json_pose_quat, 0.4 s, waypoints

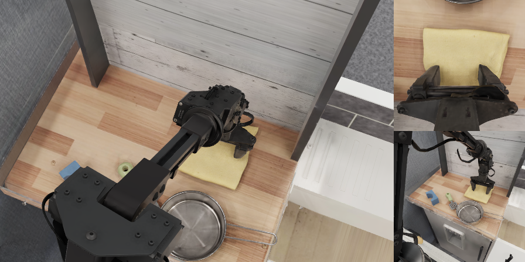R 368 -30 21, 4 1 -100, -11 99 0, 51. Camera 81 -119 766, 36 16 -92, 39 -92 0
{"arm": {"position": [0.368, -0.030, 0.021], "rotation": [0.019, -0.057, 0.998, 0.002], "gripper": 0.051}}

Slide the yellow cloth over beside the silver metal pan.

{"arm": {"position": [0.345, -0.068, 0.014], "rotation": [0.004, -0.059, 0.998, 0.000]}}
